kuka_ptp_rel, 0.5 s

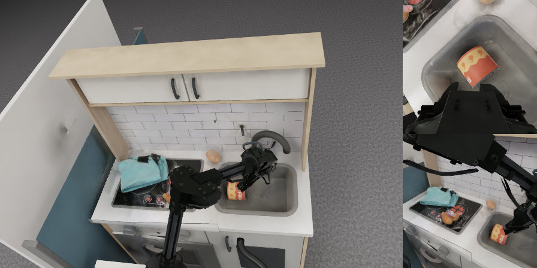R joints -40 29 4 25 73 -98, 295 -169 40, 8 44 -90, 73 -63 -24, 29. Camera -210 -242 855, 64 21 -74, 11 -98 -18

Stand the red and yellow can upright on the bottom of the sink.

PTP_REL {A1 -4.04, A2 11.73, A3 -10.10, A4 2.50, A5 10.65, A6 -20.57}
GRIP(29.4)
